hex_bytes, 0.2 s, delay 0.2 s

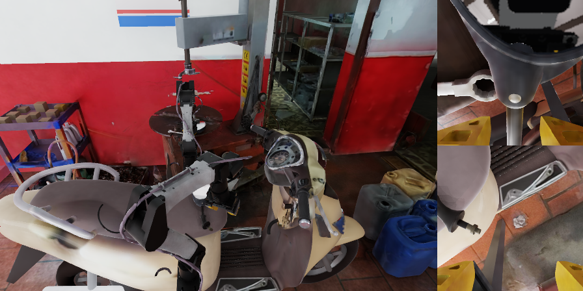R 20 662 620, 13 97 21, 92 -4 -40, 52. L -188 792 1394, 0 100 -2, 92 -1 -40, 31. Camera 817, 0 53 85, 100 0 0

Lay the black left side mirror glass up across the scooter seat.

8027FD7F58098027FB704800800800800800800AB2
